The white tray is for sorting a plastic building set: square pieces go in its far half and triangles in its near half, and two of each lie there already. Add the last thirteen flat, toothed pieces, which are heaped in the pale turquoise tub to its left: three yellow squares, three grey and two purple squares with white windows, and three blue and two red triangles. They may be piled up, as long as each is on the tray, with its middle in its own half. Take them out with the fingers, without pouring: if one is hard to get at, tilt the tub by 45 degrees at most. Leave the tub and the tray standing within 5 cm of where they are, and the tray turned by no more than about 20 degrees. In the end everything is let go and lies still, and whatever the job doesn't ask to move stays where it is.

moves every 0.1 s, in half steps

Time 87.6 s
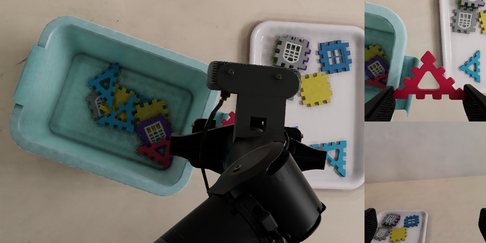C586 R593625230492512599599512506100 L526642253508597522599494490067

L555520482504490508500
L567530479506488508500
L549522482504492506500
L543530484506492506500
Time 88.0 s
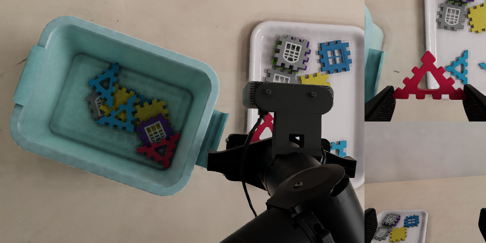C586 R593625230492512599599512506100 L536648250504597523600497495067

L544540488506490506500
L551552486506488506500
L540538488506492506500
L534544490506494504500
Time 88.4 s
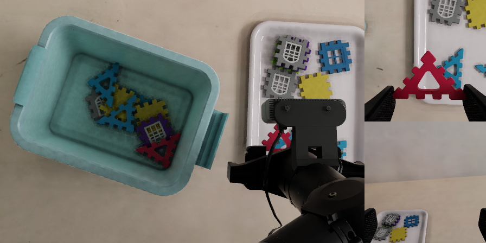C586 R593625230492512599599512506100 L542657247499597525600501501067

L536550494506494502500
L540560496506492502500
L534546496506494500500
L530538497506498500500
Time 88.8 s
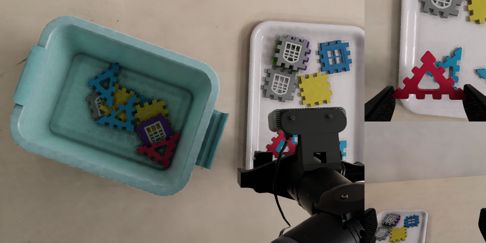C586 R593625230492512599599512506100 L546667246495597526600503505067

L526532499506500498500
L526530499506500498500
L522526499
L520518499
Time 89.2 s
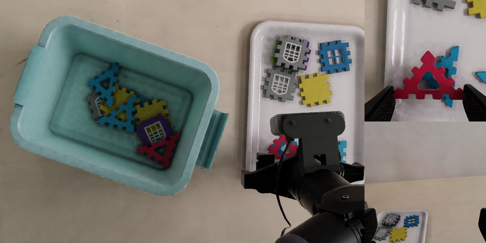C586 R593625230492512599599512506100 L548674245495596526600503506067

L518512501
L516508501
L516506501
L516508499
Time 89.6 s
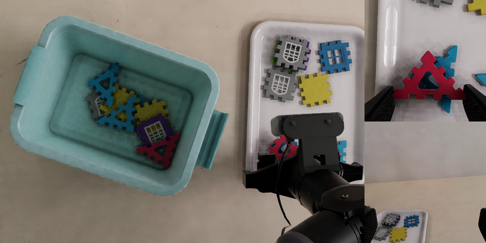C586 R593625230492512599599512506100 L549677245495596526600503506067

L516508499
L514502499504500498500
L512496501
L512492501
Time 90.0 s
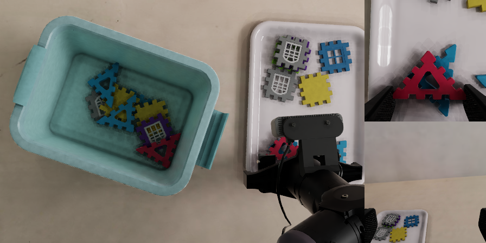C586 R593625230492512599599512506100 L550679245495596526600503507067

L510492502
L508492500
L508492500
L508492500
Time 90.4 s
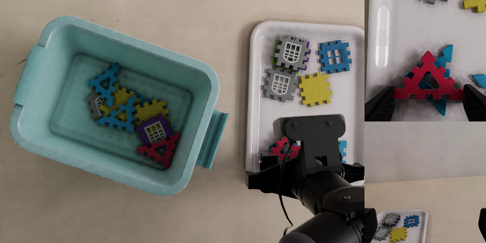C586 R593625230492512599599512506100 L551678245496596527600502507067

L504494500
hold
hold
hold
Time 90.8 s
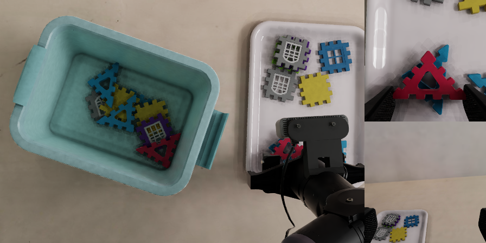C586 R593625230492512599599512506100 L551678245496596528600502506067

L498500500500500502514
L498500500500500500510
L500500500500500500505
hold
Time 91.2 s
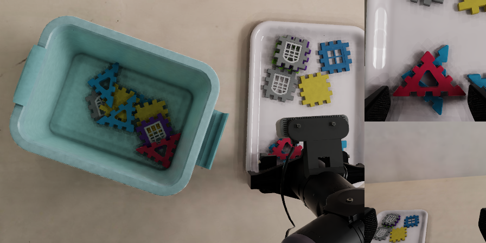C586 R593625230492512599599512506100 L551678245496596528600502506077

hold
hold
L484456503500504500500
L468412503500508500500
L452378506498514500500
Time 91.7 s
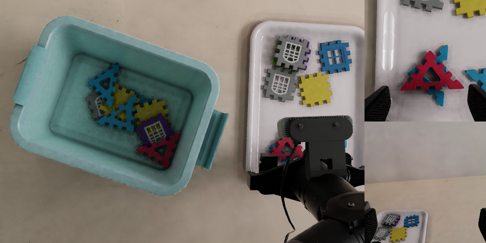C586 R593625230492512599599512506100 L550670245498596529600501503076

L440366509496518502500
L421378514492522502500
L407390516490526502500
L405418516488524503500
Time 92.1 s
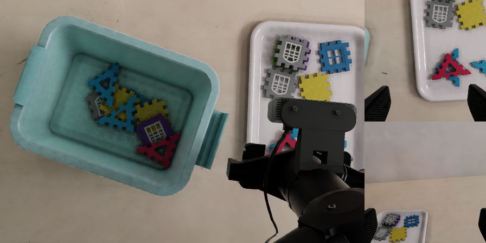C586 R593625230492512599599512506100 L539649248503596528600500490076

L409442516488522503500
L413458516488520503500
L438476509490514500500
L438484509490514500500
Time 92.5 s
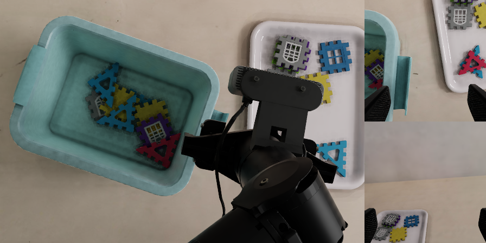C586 R593625230492512599599512506100 L527641252505597523598500480076

L429490513488514501500
L417492516488516501500
L435492513490512500500
L437504513490512500500
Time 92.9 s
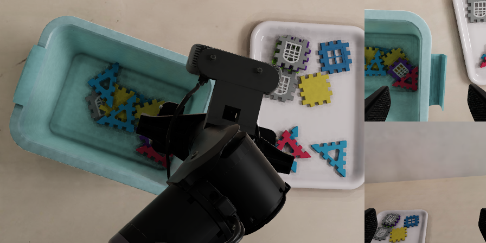C586 R593625230492512599599512506100 L515640255505598518596500473076

L433514513490514500500
L421520516488516501500
L443514515492512498500
L451522514494514498500
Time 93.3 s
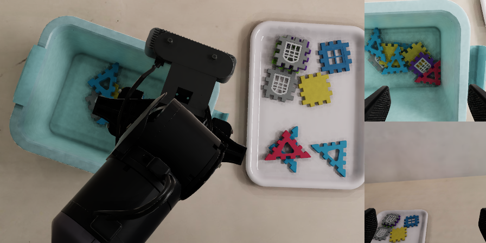C586 R593625230492512599599512506100 L504643257504599512594500466076

L449536514496516498500
L445544516494516498500
L445554516496516500500
L453560516496514500500
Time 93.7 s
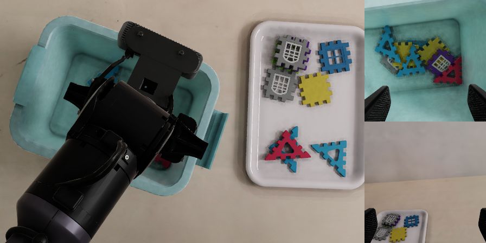C586 R593625230492512599599512506100 L494650259504600509591500458076

L470546509498510498500
L480546507498508498500
L484546507498506498500
L488538505
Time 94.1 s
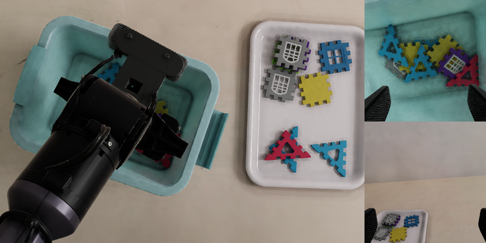C586 R593625230492512599599512506100 L490657260503600508588501453076

L488538505
L490536502498502498500
L490538502
L494530502
